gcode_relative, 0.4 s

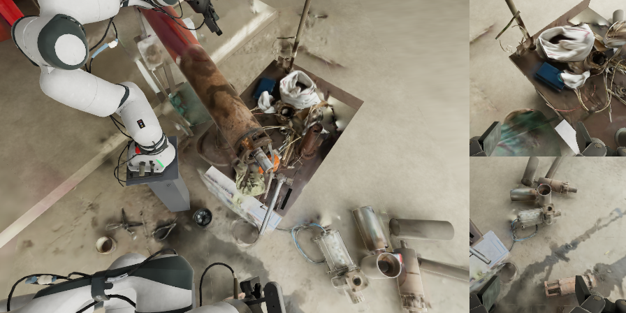R 347 -358 398, 47 1 -88, 2 -100 0, 89. L 339 662 405, 49 1 -87, 3 -100 0, 88. Camera 273 -294 1137, 6 44 -90, 99 -14 0

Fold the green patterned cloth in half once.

T1 G91 G1 X15.7 Y43.7 Z-55.0 A2.7 B6.5 C0.3 S80.8
T2 G91 G1 X0.0 Y0.0 Z0.0 A0.0 B0.0 C0.0 S89.2
